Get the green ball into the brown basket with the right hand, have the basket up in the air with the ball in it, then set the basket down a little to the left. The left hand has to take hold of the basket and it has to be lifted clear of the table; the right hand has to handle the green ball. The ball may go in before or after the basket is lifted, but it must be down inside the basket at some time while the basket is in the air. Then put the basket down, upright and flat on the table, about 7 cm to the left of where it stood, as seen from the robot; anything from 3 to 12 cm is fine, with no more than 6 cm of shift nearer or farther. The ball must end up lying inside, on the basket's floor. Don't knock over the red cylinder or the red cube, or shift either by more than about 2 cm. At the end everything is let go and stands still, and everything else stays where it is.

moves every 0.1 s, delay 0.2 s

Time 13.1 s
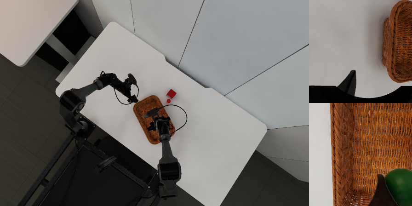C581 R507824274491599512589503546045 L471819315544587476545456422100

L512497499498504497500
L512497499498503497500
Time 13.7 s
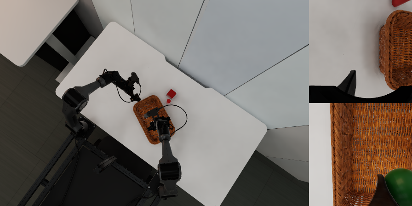C581 R507824274490599512589503546045 L475818317546585473541453422100

L505498496
L504498496
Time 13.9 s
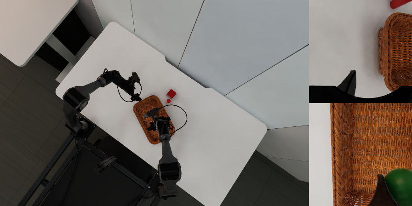C581 R507824274490599512589503546045 L476818317547584473540452422100

L504498496
L504498496
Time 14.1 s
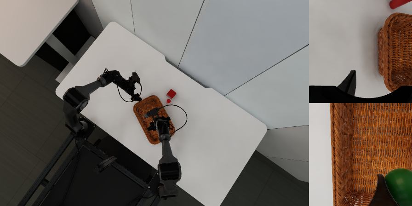C581 R507824274490599512589503546045 L476818317547584473539452421100

L503498497
L502498498
hold
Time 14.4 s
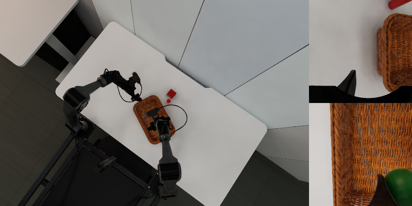C581 R507824274490599512589503546045 L477818317547584472539452421100

hold
hold
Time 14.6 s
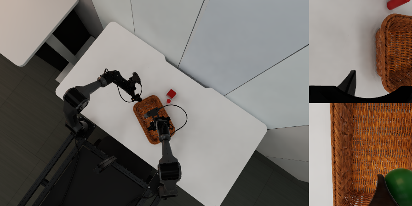C581 R507824274490599512589503546045 L477818316548583472538452421100

hold
R500509500 L504509495500500500460
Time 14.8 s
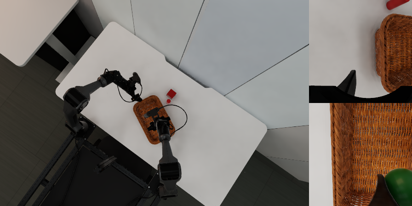C581 R507824274490599512589503546045 L477818316548583472538451421100

R500518500 L508517491500500500460
R500529500 L513528487500499500464
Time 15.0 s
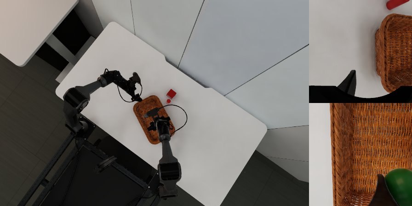C581 R507824274490599512589503546045 L477818316548583471538451421093

R500536499 L514534486500498501483
R500532499 L511530490500498501494
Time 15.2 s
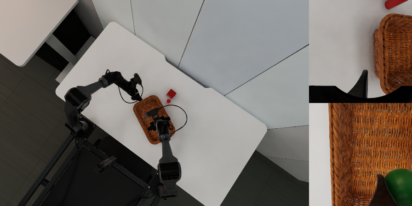C581 R507825274490599513589502546045 L479819315548583471537451421067

R500528499 L510526493
R500525499 L509522495
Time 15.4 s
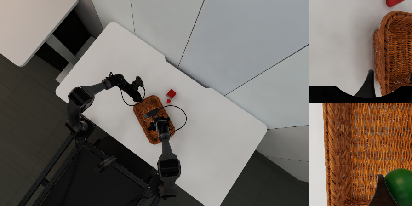C581 R507831274490599513589503546045 L482826311548583470538450422051

R500524499 L508520495
R500521498 L507518496
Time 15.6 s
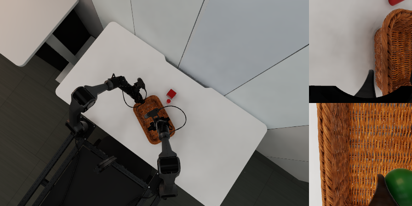C581 R507835274490599513589502546045 L484829310548583470538450422051

R500517498 L505514498
R500515498 L504511499
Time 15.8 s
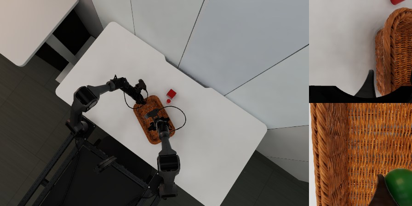C581 R507838274490599513589502546045 L485832309548583470538450422051

R500514498 L503509500
R500514497 L504509500
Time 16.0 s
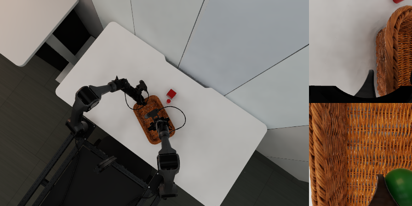C581 R507840274490599513589502546045 L486834308547583470538450422051

R500513497 L504509501
R500514497 L505508501
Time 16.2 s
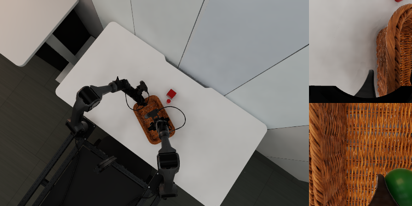C581 R507841274490599514589502546045 L487836307547583470538450423051

R500512497 L504506502
R500510497 L502504502
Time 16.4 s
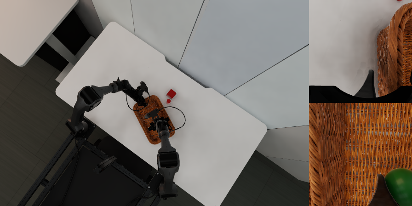C581 R507842274490599514589502546045 L487837307547583470538450423051

R500507497 L501502503
R500506497 L500502503
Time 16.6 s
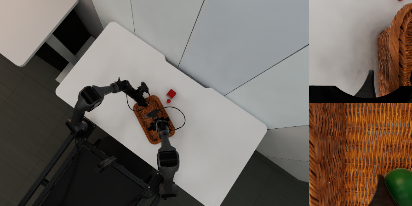C581 R507843274490599514589502546045 L488838306547583470538450423051

R500506497 L500501503
R500506497 L500501503
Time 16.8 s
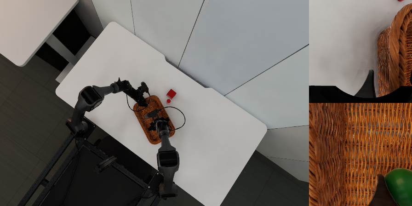C581 R507843274490599514589502546045 L488838306547583470538450423051

R500505498 L500501503
R500503498
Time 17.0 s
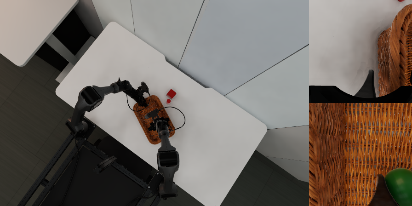C581 R507844274490599513589503546045 L488838307547583470539450422051

R500502499
R500502499
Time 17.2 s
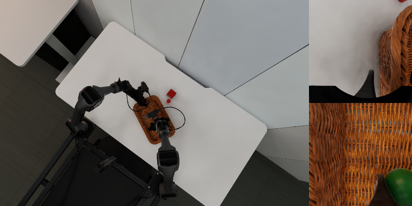C581 R507844274490599513589503546045 L488838307548583471539451422051

R500502499
hold
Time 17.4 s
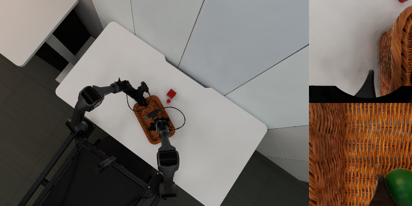C581 R507844274490599513589503546045 L488838307548583471539451422051

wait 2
R500501499499500500521 L499500500500500500460
R500501499499500500521 L499500500500500500460
R500500500500500500513 L499500500500500500463
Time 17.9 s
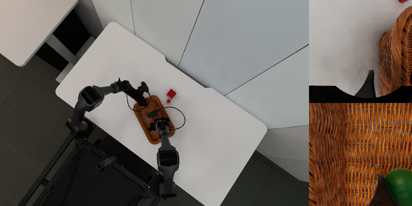C581 R507845274490599512589503546048 L488838307548583471539451422044

R500496502 L499500500500500500483
R500496502 L499500500500500500487
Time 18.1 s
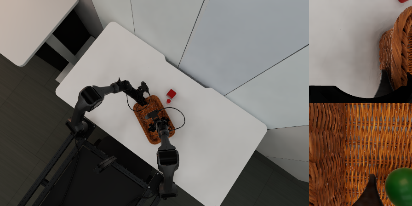C581 R507846273490599511589503546064 L488838307548583471539451422015

R500496502 L499500500500500500487
R500496502 L499500500500500500487
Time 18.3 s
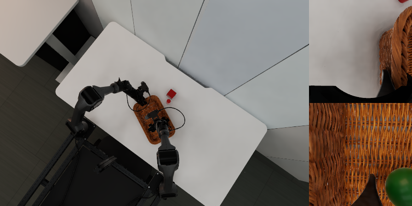C581 R507846273490599511589503546064 L488838307548583471539451422014

R500486501
R500477500
R500467497501501500500
R501462494501502501500
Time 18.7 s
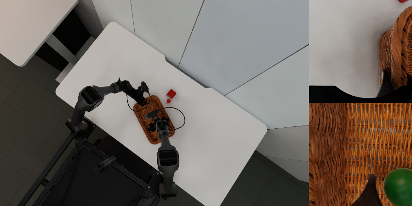C581 R507844274490599513589503546064 L488838307548583471539451422014

R501461491502504501500 L500492500
R501462490503504501500 L500484500
